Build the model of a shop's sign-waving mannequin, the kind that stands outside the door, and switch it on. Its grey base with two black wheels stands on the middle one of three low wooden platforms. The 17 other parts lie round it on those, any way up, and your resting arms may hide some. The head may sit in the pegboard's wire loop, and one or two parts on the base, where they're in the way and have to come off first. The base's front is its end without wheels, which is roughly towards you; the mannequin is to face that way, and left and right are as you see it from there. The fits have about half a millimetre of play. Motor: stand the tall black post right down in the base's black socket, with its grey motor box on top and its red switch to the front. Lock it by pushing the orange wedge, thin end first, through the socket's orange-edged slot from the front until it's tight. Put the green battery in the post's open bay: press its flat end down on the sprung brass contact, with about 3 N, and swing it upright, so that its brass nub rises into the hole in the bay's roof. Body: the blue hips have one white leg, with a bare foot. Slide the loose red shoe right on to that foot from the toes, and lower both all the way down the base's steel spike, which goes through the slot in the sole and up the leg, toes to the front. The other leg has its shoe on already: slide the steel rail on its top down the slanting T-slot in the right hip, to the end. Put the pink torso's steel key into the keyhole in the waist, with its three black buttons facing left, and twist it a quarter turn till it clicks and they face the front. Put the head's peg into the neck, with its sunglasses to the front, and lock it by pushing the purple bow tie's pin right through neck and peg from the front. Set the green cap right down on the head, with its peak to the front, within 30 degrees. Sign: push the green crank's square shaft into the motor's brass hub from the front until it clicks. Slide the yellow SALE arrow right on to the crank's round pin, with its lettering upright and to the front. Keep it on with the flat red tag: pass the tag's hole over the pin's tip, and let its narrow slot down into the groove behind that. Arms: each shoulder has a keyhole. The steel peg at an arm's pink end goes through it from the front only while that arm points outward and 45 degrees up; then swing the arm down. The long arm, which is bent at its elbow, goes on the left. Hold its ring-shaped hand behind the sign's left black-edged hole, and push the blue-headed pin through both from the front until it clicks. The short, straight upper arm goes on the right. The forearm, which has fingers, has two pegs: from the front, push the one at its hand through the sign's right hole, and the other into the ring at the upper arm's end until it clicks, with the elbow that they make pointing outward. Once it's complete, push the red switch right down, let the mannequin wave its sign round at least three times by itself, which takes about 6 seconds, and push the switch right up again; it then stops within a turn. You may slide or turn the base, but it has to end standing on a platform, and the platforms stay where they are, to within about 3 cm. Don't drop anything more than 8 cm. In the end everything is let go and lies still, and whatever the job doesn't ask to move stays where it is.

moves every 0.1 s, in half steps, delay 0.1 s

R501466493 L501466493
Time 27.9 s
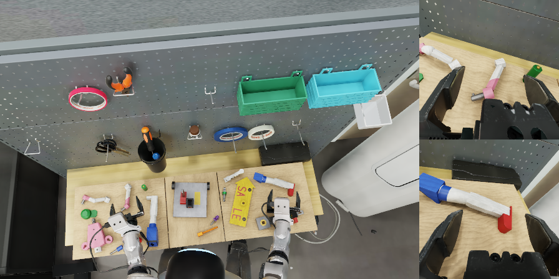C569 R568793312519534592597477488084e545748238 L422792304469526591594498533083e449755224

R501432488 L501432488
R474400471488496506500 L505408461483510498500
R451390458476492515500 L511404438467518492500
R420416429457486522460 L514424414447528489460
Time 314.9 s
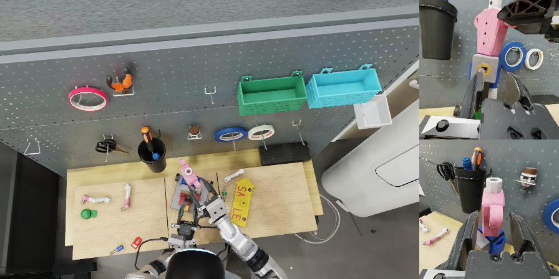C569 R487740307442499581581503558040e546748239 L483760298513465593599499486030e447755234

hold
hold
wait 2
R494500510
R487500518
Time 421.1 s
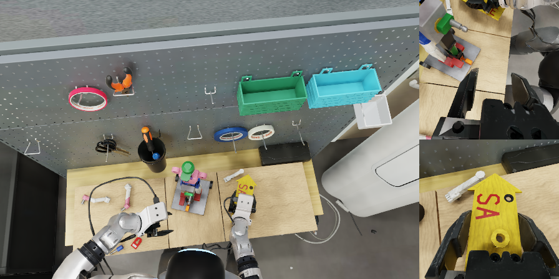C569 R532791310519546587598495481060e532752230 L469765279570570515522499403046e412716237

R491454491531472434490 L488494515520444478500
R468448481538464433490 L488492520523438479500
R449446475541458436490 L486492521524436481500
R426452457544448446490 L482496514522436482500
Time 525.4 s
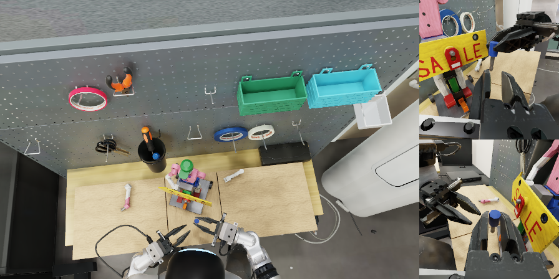C569 R487760281406507533532494594014e547749225 L483767277580497559558525422017e436746214

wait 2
L492494506512504514500
L485486515524508528500
L479476524539514545500
L474472532548514554500
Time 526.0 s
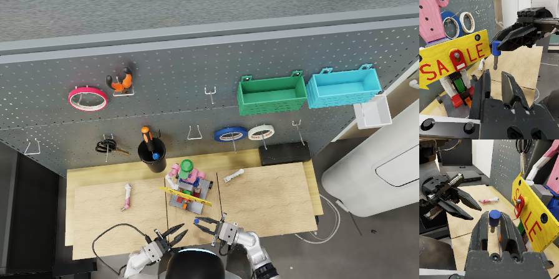C569 R487760281406507533532494594014e547749225 L480765278583502556551539424017e433745216

L469472536553516558500
L466472535553516558500
L466470535553516558505
L466470535553516558505
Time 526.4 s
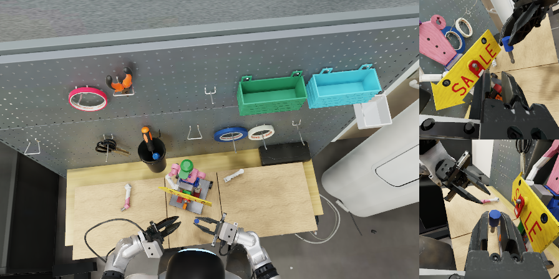C569 R487760281406507533532494594014e547749225 L475762284585516550523574437018e428743221

L466468538554516560500
L464470539554514560500
L463470537554514560500
L463470537554514560500
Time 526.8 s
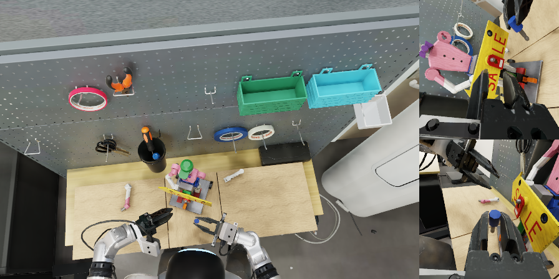C569 R487760281406507533532494594014e547749225 L469758289582531548489591461021e423740226

L462468540553516558500
L462468540553514558500
L462470540549514556500
L464470539548514554500
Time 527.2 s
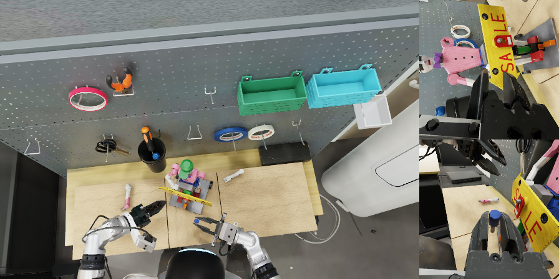C569 R487760281406507533532494594014e547749225 L464754295575543550455589491021e420738233

L480478553545516549500
L497488564541518544500
L507500562528514533500
L507512548516510523500
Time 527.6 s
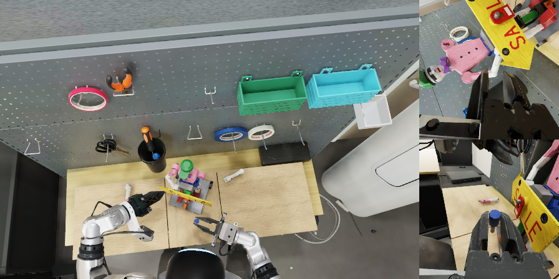C569 R487760281406507533532494594014e547749225 L463751304569549553434573518021e420737241

L501510529508504512500
L498504517505500504500
L494496510
L496492509
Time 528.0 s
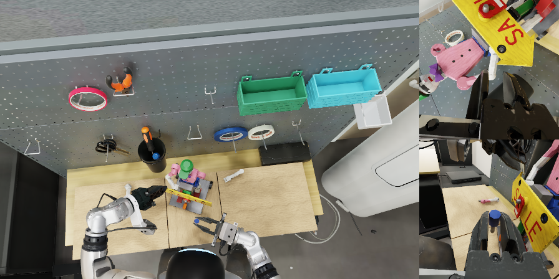C569 R487760281406507533532494594014e547749225 L464753307568551552432570521021e421737245

L496490509
L496490509
L496490509
L496490509
L496490509
L496490509
L497492506
L498496505
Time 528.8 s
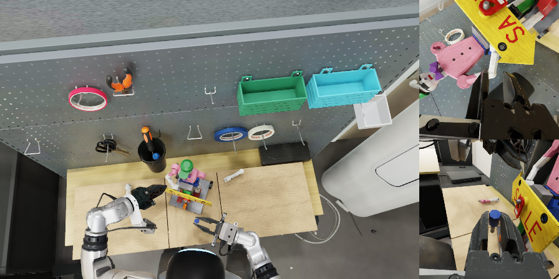C569 R487760281406507533532494594014e547749225 L464753307568551553432570521021e421737245

L497496504
L497496504
L499496503
L499496503
L499496503
L499496503
L499496503
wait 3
R487502497515496490490
R473504496529492478490
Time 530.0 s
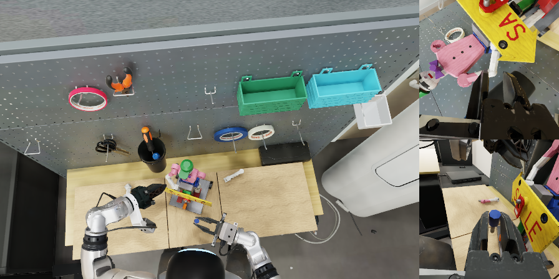C569 R487760281406507533532493594014e547749226 L463752308568550554431570522021e421737246

R458506493547486464490
R450506490555484458490
R444508488559484454490
R444510488559484454490
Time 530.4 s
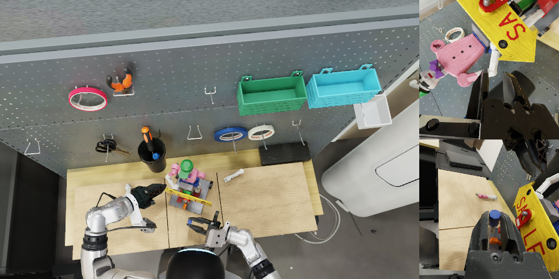C569 R479761280406520528519459590014e546749229 L463752308568550554431570522021e421737246

R447508494559484454490
R453506500561484453490
R460500514561488453490
R465498525561490453490
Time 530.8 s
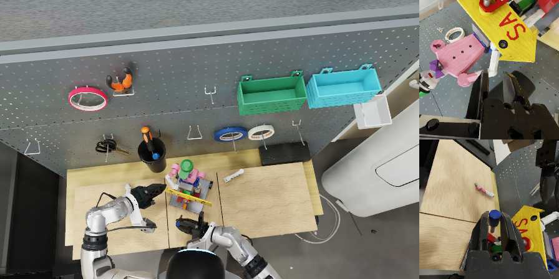C569 R471762280411536529494429570014e544750235 L463752308568550554432570522021e421737246

R470494534561492453490
R472494537558492452490
R474492541558494452490
R474492541560494451490
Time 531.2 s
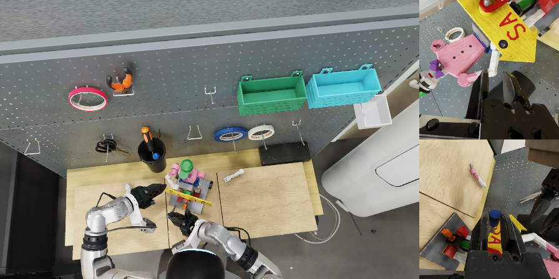C569 R465760285421547539468414540014e540749244 L463752308568550554432570522021e421737246

R482498534550496458490
R488498529540498468490
R494500519522500482490
R497498513512500492490
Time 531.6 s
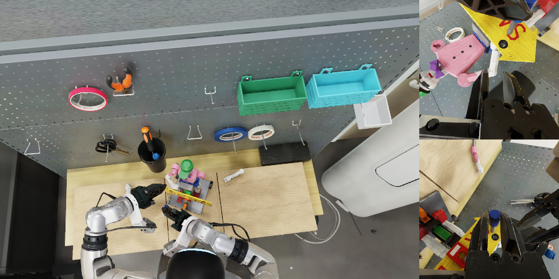C569 R462760289429552548449415517014e536747250 L463752308568550554432570522021e421737246

R499496507
R501494506
R501494506
R501494506
R501494506
R499494507
R501494506
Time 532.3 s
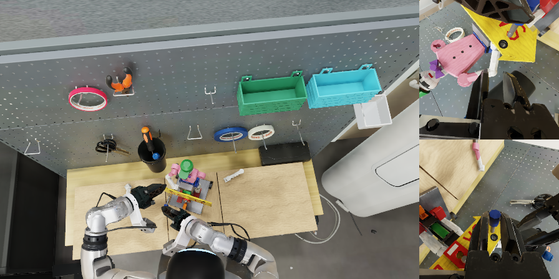C569 R462761290430552548448416516014e536747251 L463752308568550554432570522021e421737246

R500496504
R499496503
R499496503
R499496503
R499496503
R499496503
R499496503
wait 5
L509508509
L516512514
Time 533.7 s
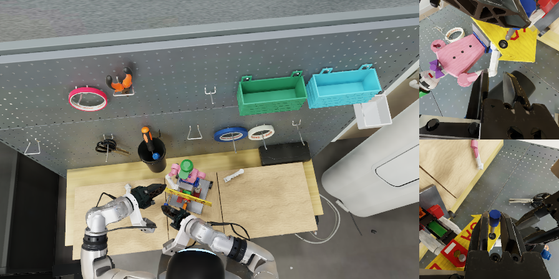C569 R462760290430552549449416515014e535747251 L464752308568550554432570522021e422737246

L520520517
L518522513
L514518509
L511514508
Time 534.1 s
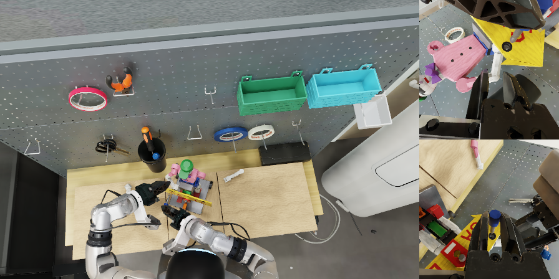C569 R462760290430552549449416515014e535747251 L467754311568550554432570522021e423738248

L511514508
L514514509
L514514509
L510512506
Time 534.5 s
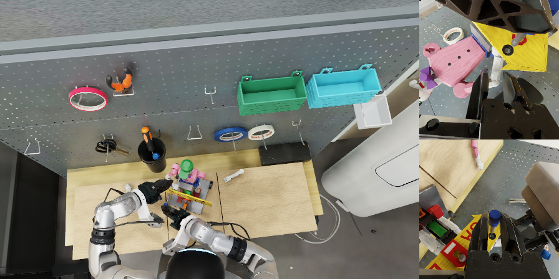C569 R462760290430552549449416515014e535747251 L469755312568550554432570522021e425739249

L506508503
L504506500
L504504500
L504504500
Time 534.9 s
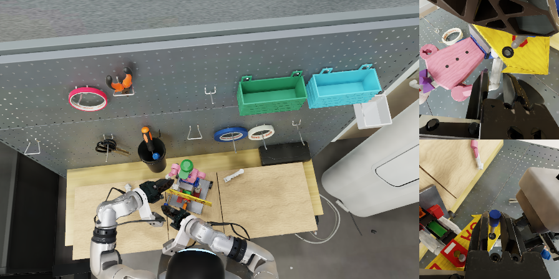C569 R462760290430552549449416515014e535747251 L469756313568550554432570521021e425740250

L504504500500502500478
L504504500500502500478
L504504500500502500487
L504504498500502500487
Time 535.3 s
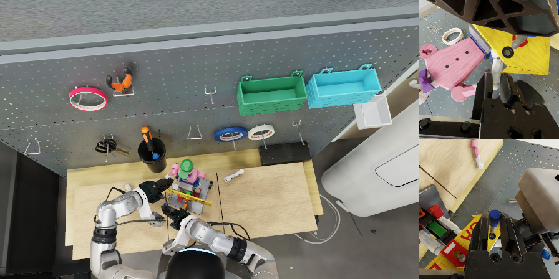C569 R462760290430552549449416515014e535747251 L469756313568550554432570522013e425740250

L504504498500502500487
L504504498
L504504498
L504504498
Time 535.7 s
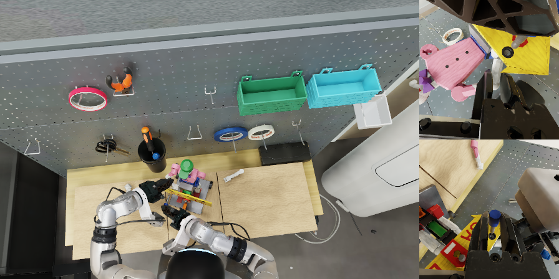C569 R462760290430552549449416515014e535747251 L469756313568550554432570522013e425740250

L502504499
L502504499
hold
hold
hold
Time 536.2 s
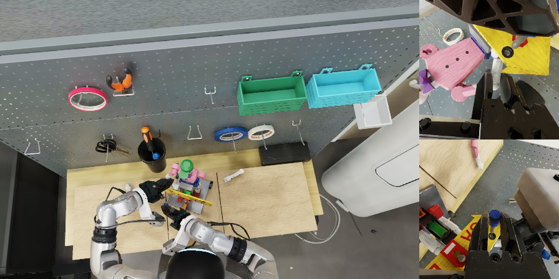C569 R462760290430552549449416515014e536747251 L469756313568549554432570522013e425739250

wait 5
R503500505503502505490 L497500499502500508490
R504498512506502508490 L494500501505500518490
R506500517510502511490 L489498501506500524490
R507502514508502507490 L491500500507500521490
R506504508 L495500498502500512490
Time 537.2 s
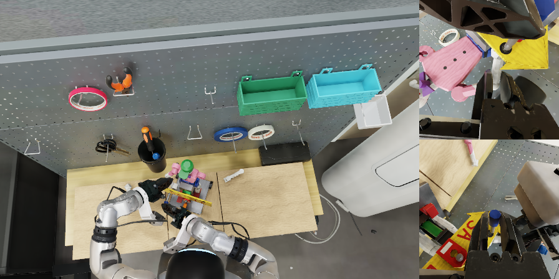C569 R462759292428545552453412511014e536747251 L468756314563554556425562524013e425739251

R504504503
R503506501
R503506501
R503506501
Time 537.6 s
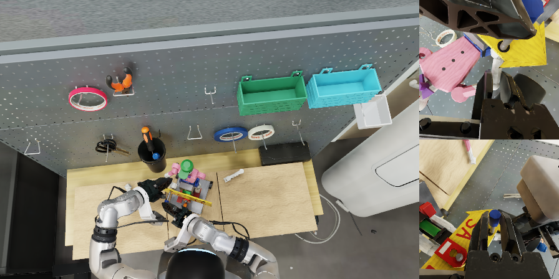C569 R462759293427544552454412511014e537747251 L468756314562555556424560524013e425738251

R503506501
R503506501
R502504499
R502504499
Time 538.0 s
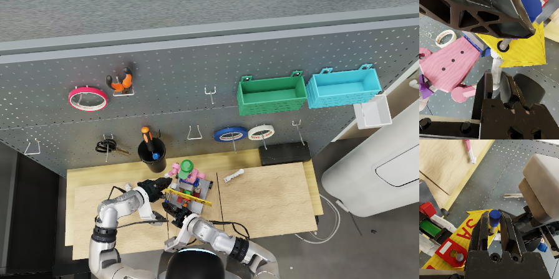C569 R462759293427544552454412511014e537747250 L468756314561556556424560524013e424738251

R502504499
R502504499
R502504499
R502504499
R500506500500502504490 L498500501501500502490
R498508501503504510490
R498506501504504507490
R497504499
hold
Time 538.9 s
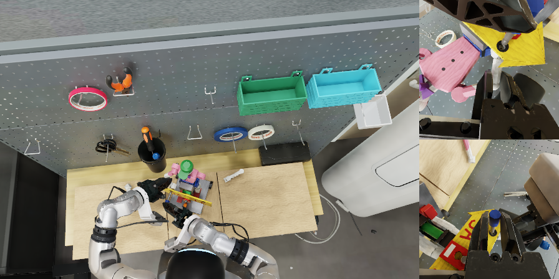C569 R462760293427541555457410511014e537747249 L467756314561556556424560524013e424738251

hold
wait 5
R502498504500500504490
R503494510502502508490
R505496513
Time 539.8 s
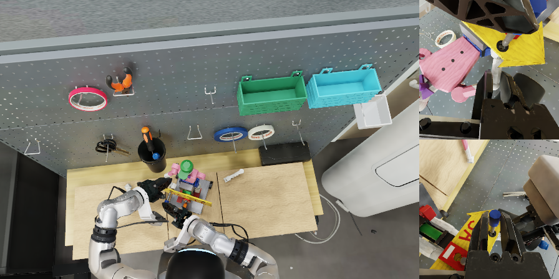C569 R462760293426539555459409509014e537747249 L467756314561556556423560524013e424738251

R506498517
R506500511
R504498507
hold
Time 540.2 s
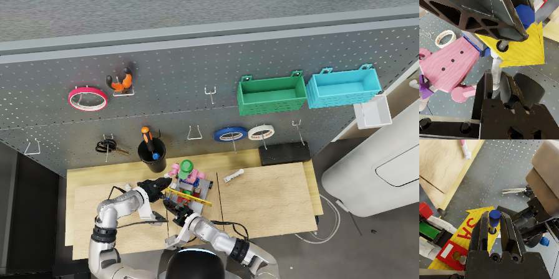C569 R463760295426538556460409510014e537747249 L467756314561556556423560524013e424738251

hold
R502502504502500504490
R502508504506500508490
R502508504505500506490
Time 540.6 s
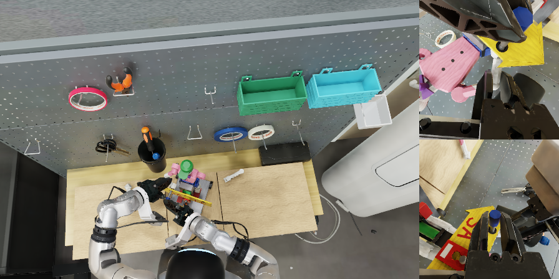C569 R463760296425535556463407508014e537747249 L467756314561556556423559524013e424738251

R500508500
hold
hold
hold
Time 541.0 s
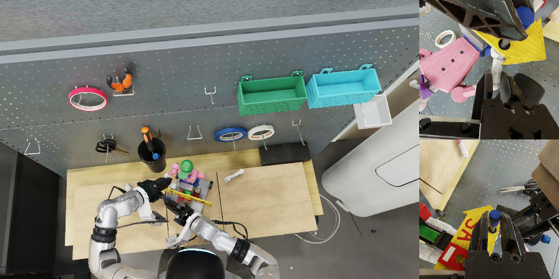C569 R463761296425534557464407508014e538747249 L467756314561556556423559524013e424738251

hold
hold
R502500504
R505500509501500502490
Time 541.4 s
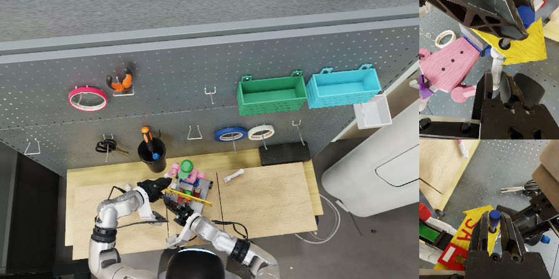C569 R463761296425534557464407507014e538747249 L467756314561556556423559524013e424738251

R505500513
R506498517
R507498514
R506498511
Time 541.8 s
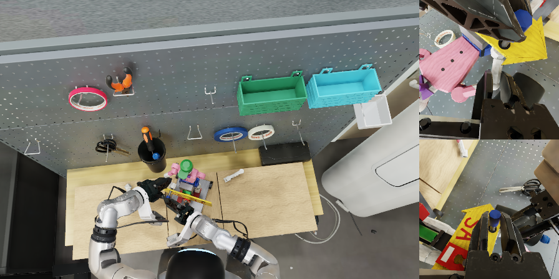C569 R463761297424533556464407506014e538747249 L467756314561556556423559524013e424738251

R505500509
R504500507
R502500504
R502500504
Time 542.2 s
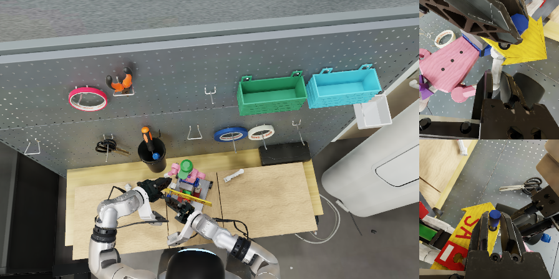C569 R463760298424532557464407506014e538747250 L467756314561556556423559524013e424738251

R504500503
R504500503
R502500504
R502500504
R502500504
R502500504
R502500504
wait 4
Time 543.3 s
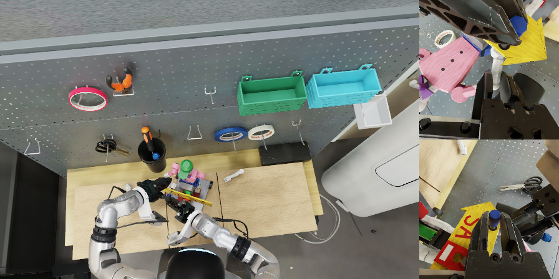C569 R464760298424533557465407507014e538747250 L467756314561556556423559524013e424738251

hold
R503500505502500499490 L499500498
R506500511
R506500515
R506500517
R503502510
hold
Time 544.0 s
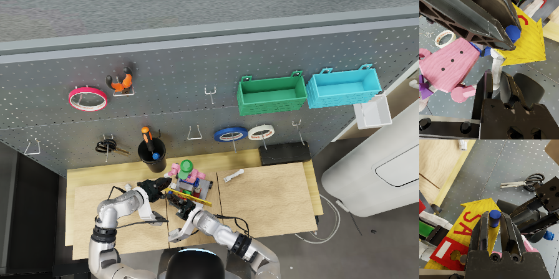C569 R464760300424533557464407506014e538746251 L467756314561556556423559524013e424738251

hold
hold
hold
R501502502503498501490
R502502504
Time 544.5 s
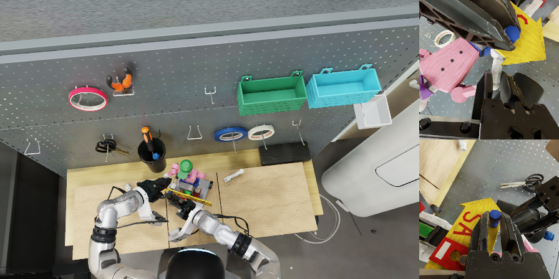C569 R464760301424532557465407505014e538746252 L467756314561556556423559524013e424738251

hold
hold
hold
hold
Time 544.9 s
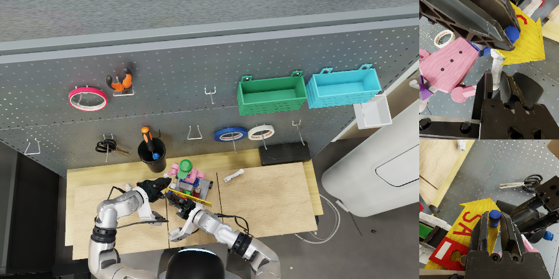C569 R464760301423531556465406504014e539746252 L467756314561556556423559524013e424738251

R502500499500500500514 L502500499500500500514
R500500500500500500508 L502500499500500500512
R508496494500500500506 L493494495500500500510
R513492486 L486486494
R511490487 L487484496
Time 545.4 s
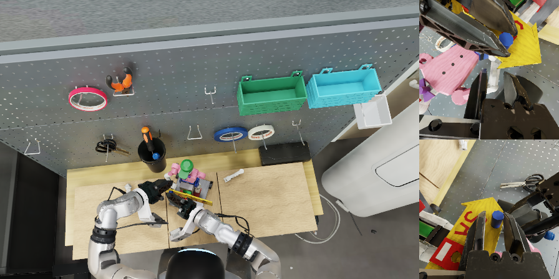C569 R466761300424532556464407504022e539746251 L466756311561558554423558525024e424738250

R511490487 L487482497
R510492488 L486484498
R511490487 L485484497
R511490487 L486482498
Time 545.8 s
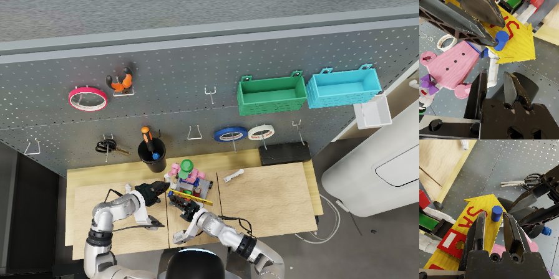C569 R468760299424532556464407505022e542746250 L465755310562558554423559525024e422736248

R511490487 L486482498
R511490487 L486484498
R506492490 L489488501
R501494493 L492490506
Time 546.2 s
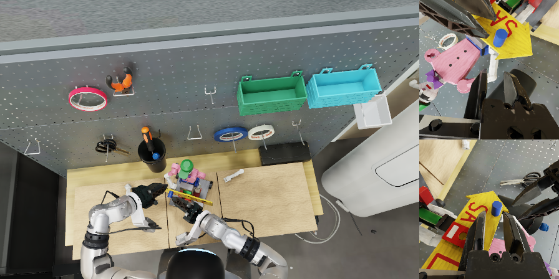C569 R470759297424532557464407504022e544746249 L463753308562557554423559525024e421735247

R498496496 L493492508
R498496496 L495494507
R498496496 L495494507
R498496496 L494494510
R497496495 L494494510
R497496495 L494496510
R498496496 L494494510
R498498496 L494494510
